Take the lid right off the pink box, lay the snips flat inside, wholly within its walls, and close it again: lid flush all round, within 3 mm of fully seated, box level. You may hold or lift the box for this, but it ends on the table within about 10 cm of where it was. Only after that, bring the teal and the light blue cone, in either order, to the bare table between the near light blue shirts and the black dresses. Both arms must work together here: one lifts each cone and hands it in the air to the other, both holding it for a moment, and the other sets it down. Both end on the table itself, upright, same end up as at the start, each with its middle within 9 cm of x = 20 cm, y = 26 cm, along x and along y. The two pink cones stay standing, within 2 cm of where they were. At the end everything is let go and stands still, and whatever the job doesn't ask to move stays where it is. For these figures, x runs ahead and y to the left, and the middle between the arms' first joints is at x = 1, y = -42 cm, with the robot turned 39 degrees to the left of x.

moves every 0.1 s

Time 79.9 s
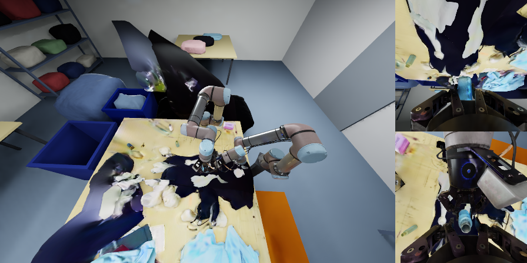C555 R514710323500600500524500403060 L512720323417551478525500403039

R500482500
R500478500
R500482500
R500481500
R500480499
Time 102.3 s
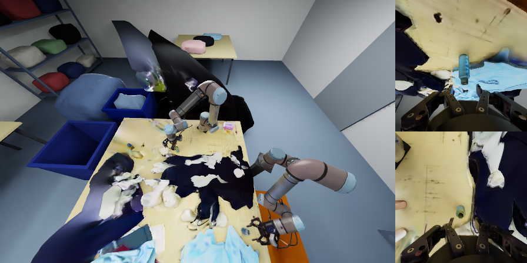C555 R445756387499600500496500400060 L588759221417551479525500403066

R497504505
R497504505
R498504504
R498504504
R498503504
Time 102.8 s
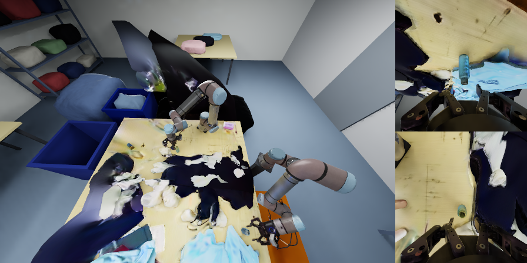C555 R444756388499600500496500400060 L588759221417551479525500403066

R498503504
R498503504
R498503504
R498503504
R498504503
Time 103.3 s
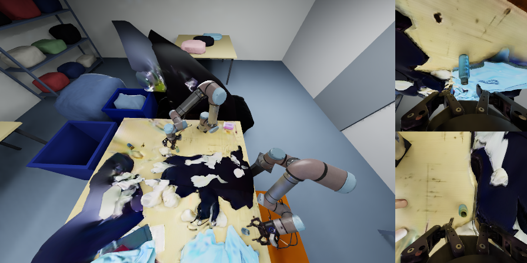C555 R443757389499600500496500400060 L588759221417551479525500403066

R499504503
R499504503501500499500
R499503503
R499503503
R499502502
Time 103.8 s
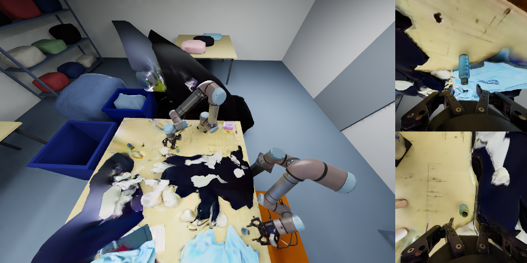C555 R443758390500600500496500400060 L588759221417551479525500403066

R499501501
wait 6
R504504500
R509509499
R513513499
R515515499
R513517499
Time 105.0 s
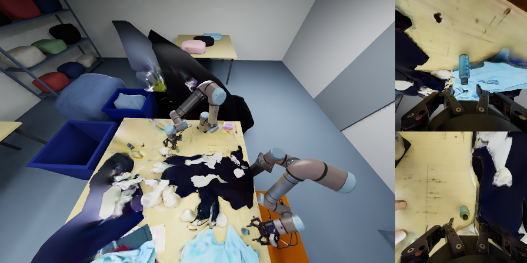C555 R445760390500600500495500400060 L588759221417551479525500403066

R510519499
R506521499
R504521499
R503521499
R502520500
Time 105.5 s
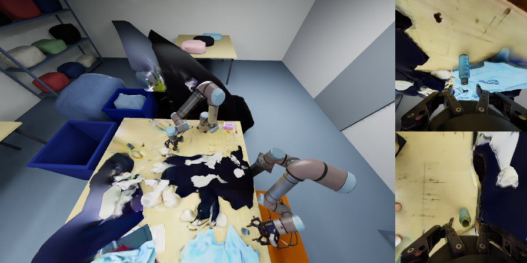C555 R447766390500600500495500400060 L588759221417551479525500403066

R502518500
R502515500
R502511500
R501507500
R501504500499500500460
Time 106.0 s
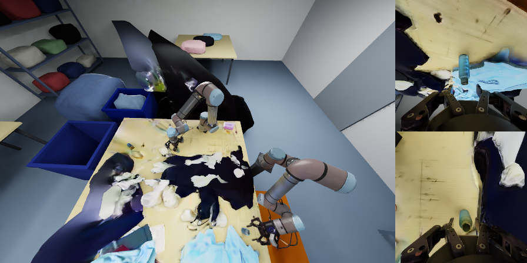C555 R447770390500600500495500400060 L588759221417551479525500403066

R501502500499500500460
R501501500500500500460
hold
R501500500500500500460
R501500500500500500465
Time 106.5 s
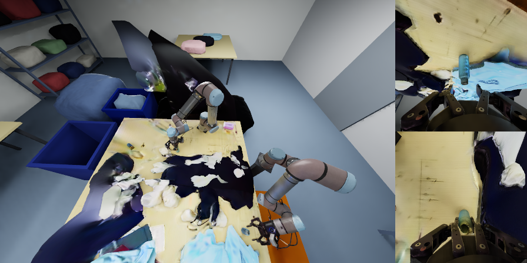C555 R447770390500600500495500400034 L588759221417551479525500403066

R501494500500500500465
R501488500500500500466
R501482500
R500477499
R499480499
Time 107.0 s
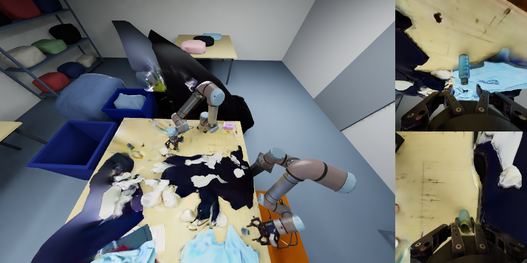C555 R447767390500600500495500400034 L588759221417551479525500403066

R499479499
R499478499
R499476499
R499475499
R499479499
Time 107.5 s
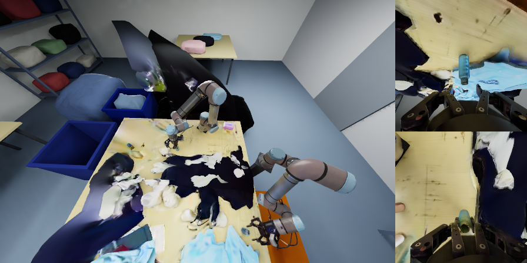C555 R447761390500600500495500400034 L588759221417551479525500403066

R499485499
R499490499
R499494499
R499496499
R499497499
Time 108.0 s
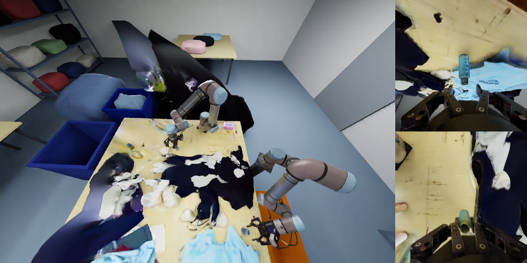C555 R447758390500600500495500400034 L588759221417551479525500403066

hold
hold
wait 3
R502498494
R507488475500498500490
R517472448500495500490
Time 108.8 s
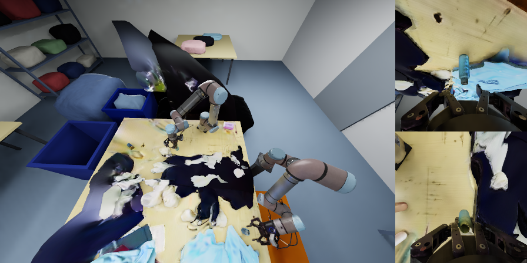C555 R447757388500600500496500400034 L588759221417551479525500403066

R533455417500492500490
R554437389500489500490
R549447407500490500490
R571437395500489499490
R557453424500491499490
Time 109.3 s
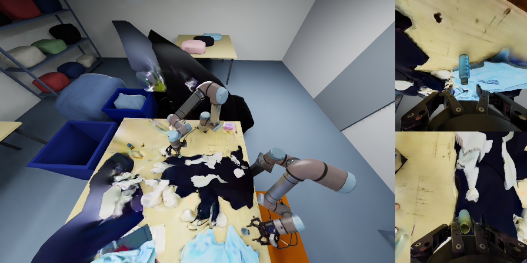C555 R460741360500600500506500400034 L588759221417551479525500403066

R581442412500490499490
R565456435500492500490
R590445425500490500490
R610439424500489500490
R593450440501491500490
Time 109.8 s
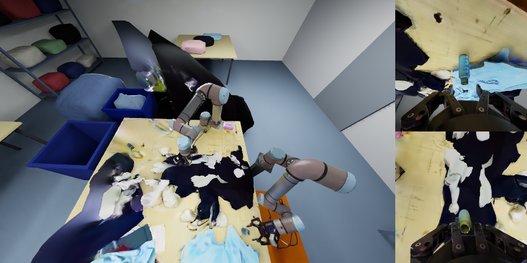C555 R484725337500600500516500401034 L588759221417551479525500403066

R604448445501491500490
R599453456501492500490
R584461467500493500490
R561472478500495500490
R538483488
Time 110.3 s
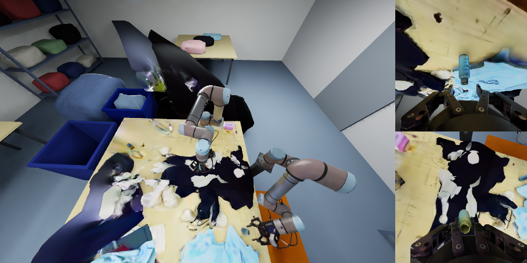C555 R510712324500600500523500403034 L588759221417551479525500403066

R520492494
R510497497
R504499498
hold
hold
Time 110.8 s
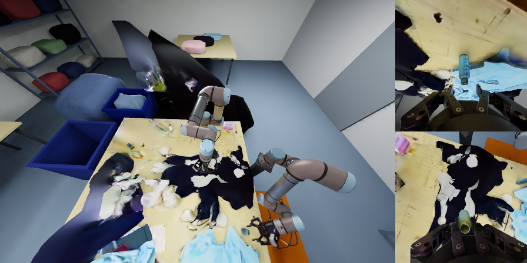C555 R514710323500600500525500403034 L588759221417551479525500403066

hold
hold
hold
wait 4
L492499507501500499500
L471495526503499495500
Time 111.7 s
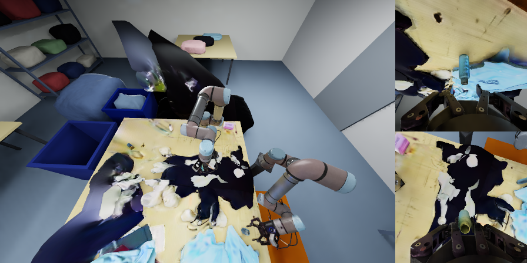C555 R514710323500600500524500403034 L588759222417552479525500403066

L448490554504497491500
L430484581504495487500
L425480601503493486500
L442483583502494489500
L453483581500494491500
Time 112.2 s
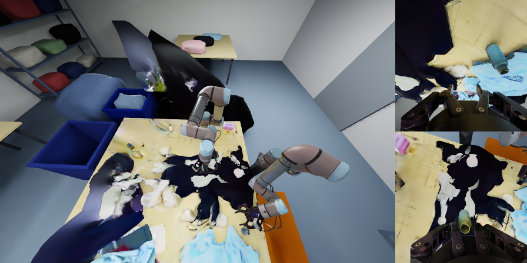C555 R514710323500600500524500403034 L569755243425562477529500404066

L469486564500495494500
L480490545500497496500
L488494529500498497500
L494497516
L497498508
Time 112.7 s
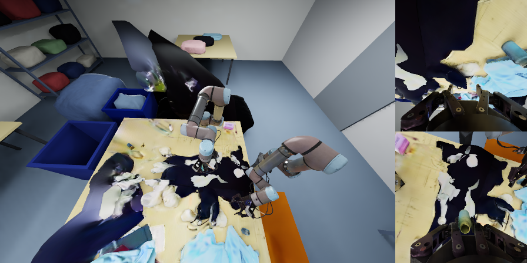C555 R514710323500600500524500403034 L563752256428565475532499405066

L499499504
hold
hold
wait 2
L496498503
L483493515499501501500
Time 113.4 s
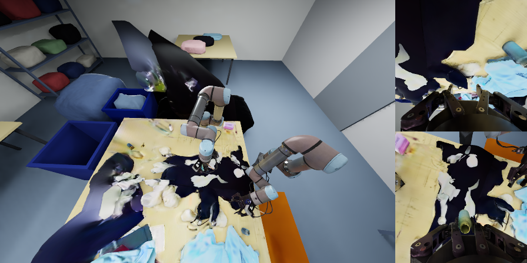C555 R514710323500600500524500403034 L563752258429565475532499405066

L464484533498501501500
L444473556497502502500
L428461580497503504500
L418451602497504506500
L434459585497504505500
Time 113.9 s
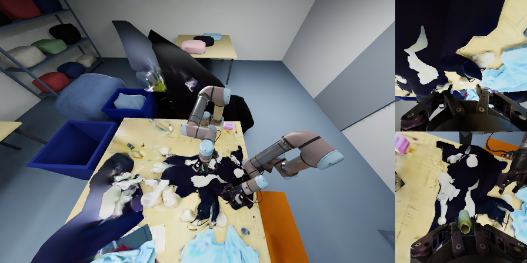C555 R514710323500600500524500403034 L546744275427563475530497405066

L436453598498504507500
L440449607498504508500
L455459587499503507500
L458455595500503508500
L465456594500503509500
